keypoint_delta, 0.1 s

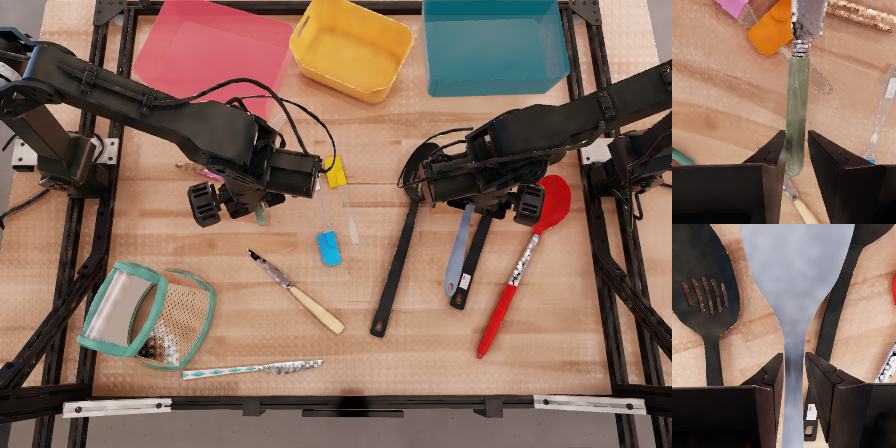R 221 762 239, 3 100 0, 96 -3 -28, 15. L -127 756 239, -2 100 0, 94 2 33, 15. Camera 831, 0 96 27, 100 0 0

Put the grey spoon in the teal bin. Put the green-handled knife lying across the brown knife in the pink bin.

R500501500513499496484500504 L499502502487499494516499504
